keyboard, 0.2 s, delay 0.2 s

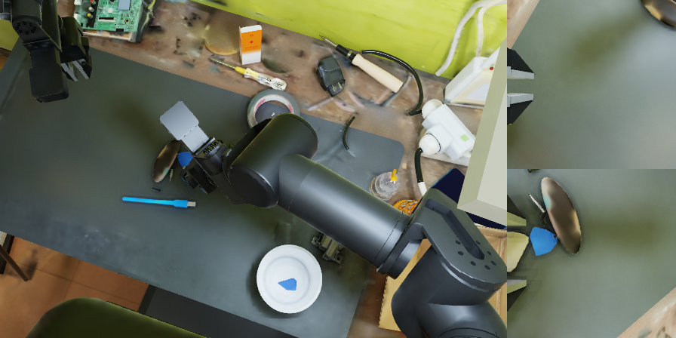R -102 847 250, -33 88 34, 72 0 69, 54. L -323 768 405, 0 100 0, -98 0 -21, 15. Camera 873, 0 96 27, 100 0 0

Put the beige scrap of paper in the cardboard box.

R> a2 f4 w2
